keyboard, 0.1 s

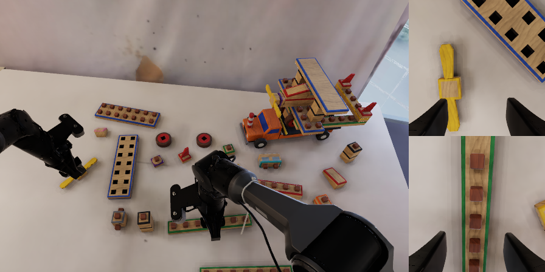R 15 666 259, 0 100 -1, -10 1 99, 49. L -350 631 386, 15 97 19, 74 2 -67, 53. Camera 733, 0 79 61, 100 0 0

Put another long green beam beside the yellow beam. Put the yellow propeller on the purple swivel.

L> a8 f5 w2 q1
